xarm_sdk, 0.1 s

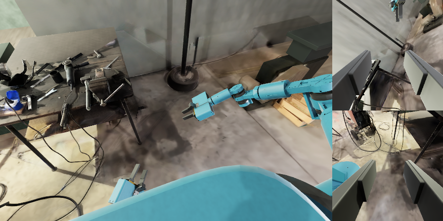R 558 -316 96, 24 75 -62, 95 -30 0, 38. L 338 -10 97, 81 -59 0, -35 -47 -81, 44. Base. Head -20 49. Camera 59 -24 779, 62 -22 -75, -34 -94 0
right.set_servo_cartesian([558.2, -315.9, 96.5, -179.8, -51.8, 72.3])
right.set_gripper_position(443)
left.set_servo_cartesian([338.1, -9.5, 96.5, -90.0, -35.7, -126.3])
left.set_gripper_position(514)
base.move(0.0, 0.0, 0.0)
head.move(-20.0, 48.6)

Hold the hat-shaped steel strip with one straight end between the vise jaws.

right.set_servo_cartesian([558.1, -315.9, 96.4, -179.8, -51.8, 72.4])
right.set_gripper_position(423)
left.set_gripper_position(517)
base.move(4.7, -2.8, 0.3)
head.move(-19.9, 48.6)
